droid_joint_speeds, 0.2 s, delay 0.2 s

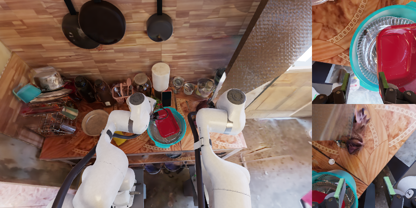R joints -20 -64 13 -159 10 109 41, 293 -313 357, 22 -10 -97, -79 -60 -12, 67. L joints -7 -40 -24 -155 -22 123 -30, 309 71 273, 8 -11 -99, 28 -95 12, 53. Camera -91 28 1210, 49 0 -87, -5 -100 -2

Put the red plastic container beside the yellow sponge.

[-0.07, 0.02, 0.03, 0.02, 0.05, -0.05, 0.15, 0.32, -0.02, 0.05, -0.02, 0.02, -0.04, 0.03, -0.04, 0.41]
